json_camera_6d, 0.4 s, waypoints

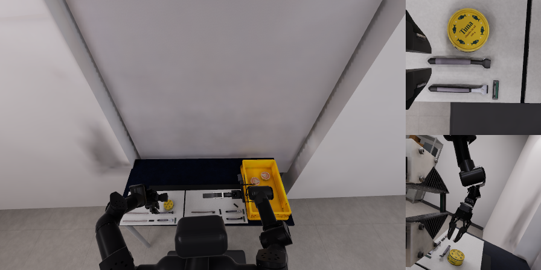R 12 385 1164, -99 8 11, 13 33 93, 38. L -325 548 1340, 20 68 70, 4 71 -70, 22. Camera 1398, -4 -69 -73
{"right": {"position": [0.012, 0.385, 1.164], "rotation": [-0.036, -0.940, 0.339, 0.126, 0.332, 0.935], "gripper": 0.038}, "left": {"position": [-0.325, 0.548, 1.340], "rotation": [0.978, -0.167, -0.121, 0.035, 0.713, -0.700], "gripper": 0.022}}

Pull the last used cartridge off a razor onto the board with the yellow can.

{"right": {"position": [0.030, 0.342, 1.148], "rotation": [0.238, -0.832, 0.502, -0.110, 0.490, 0.865], "gripper": 0.000}, "left": {"position": [-0.325, 0.548, 1.339], "rotation": [0.979, -0.166, -0.122, 0.034, 0.713, -0.701], "gripper": 0.023}}
